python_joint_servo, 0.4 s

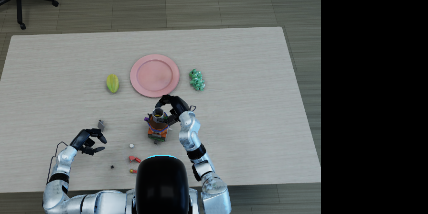R joints -50 -9 16 -15 -39 60 35, 325 8 211, -10 96 -24, 99 10 0, 42, tips -52 57 120, -52 107 128, -62 41 42. L joints -10 70 -20 21 -39 -26 -22, 227 230 139, -20 -86 -47, 98 -21 -2, 12, tips 5 78 130, 4 94 126, 45 43 58. Camera -10 0 1082, 38 0 -92, -4 -100 -1
right.servo_j([-0.872, -0.151, 0.272, -0.254, -0.674, 1.041, 0.612])
right.gripper.move(0.042)
right.move_thumb(-0.052, 0.057, 0.120)
right.move_index(-0.052, 0.107, 0.128)
right.move_middle(-0.062, 0.041, 0.042)
left.servo_j([-0.170, 1.215, -0.351, 0.370, -0.678, -0.456, -0.380])
left.gripper.move(0.012)
left.move_thumb(0.005, 0.078, 0.130)
left.move_index(0.004, 0.094, 0.126)
left.move_middle(0.045, 0.043, 0.058)

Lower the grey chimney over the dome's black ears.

right.servo_j([-0.850, -0.101, 0.318, -0.315, -0.767, 1.167, 0.552])
right.gripper.move(0.000)
right.move_thumb(-0.052, 0.058, 0.120)
left.gripper.move(0.017)
left.move_thumb(0.005, 0.079, 0.129)
left.move_index(0.004, 0.093, 0.126)
